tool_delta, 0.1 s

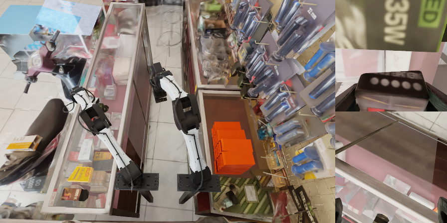R -55 888 647, -22 93 30, 30 35 -88, 97. L -452 1039 566, 3 100 -3, 100 -3 2, 62. Camera 1119, 1 86 51, 100 -2 0

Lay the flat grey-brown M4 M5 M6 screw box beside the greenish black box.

R500500500500500500501 L493499507498499499536
